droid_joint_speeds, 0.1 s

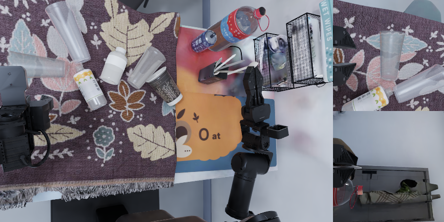R joints 27 -17 -27 -123 -30 -4 26, 467 -361 276, 95 26 19, 25 -97 4, 5. L joints -128 90 -129 -136 148 34 70, 362 284 158, 31 2 -95, 7 -100 0, 27. Camera 299 195 859, 5 -39 -92, -2 -92 39

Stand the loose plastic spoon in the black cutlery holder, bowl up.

[-0.03, 0.05, 0.11, 0.28, 0.12, -0.30, 0.11, 1.00, 0.00, 0.00, 0.00, 0.00, 0.00, 0.00, 0.00, 0.74]
